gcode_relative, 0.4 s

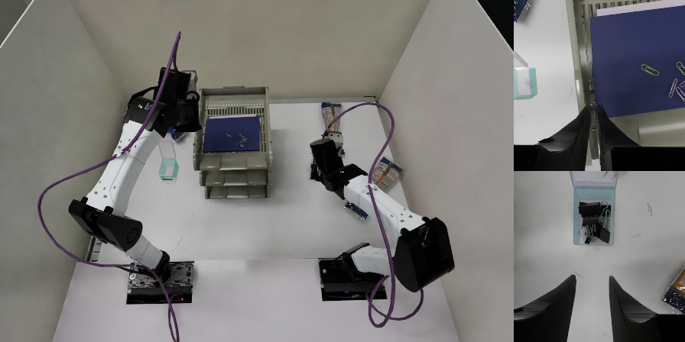R 308 -228 141, 71 -13 -69, -17 -99 1, 29. L 373 169 319, 68 -13 -72, -10 -99 8, 7. Camera -169 -6 968, 50 0 -86, -2 -100 -1

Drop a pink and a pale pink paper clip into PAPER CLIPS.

T1 G91 G1 X0.0 Y0.0 Z0.0 A0.0 B0.0 C0.0 S28.8
T2 G91 G1 X17.8 Y78.7 Z-72.1 A0.7 B6.6 C13.4 S1.8
